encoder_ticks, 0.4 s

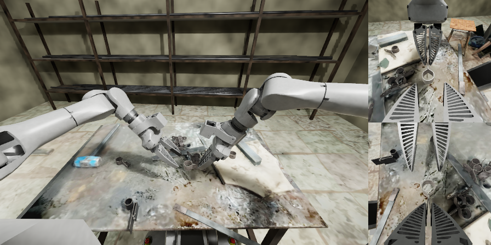R joints -5 -59 -86 -123 57 -58 28, 210 -41 113, 11 45 -88, 98 -21 2, 11. L joints 32 54 55 -95 -23 21 -78, 222 60 138, -14 -66 -74, -98 19 1, 61. Base. Camera -237 26 589, 86 0 -51, 0 -100 -1
1991,1377,1072,654,2698,1393,2365,11,2414,2658,2673,964,1788,2283,1160,61,0,0,2048

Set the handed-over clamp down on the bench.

1975,1385,1086,651,2700,1379,2359,0,2391,2661,2699,960,1783,2276,1164,62,0,0,2048
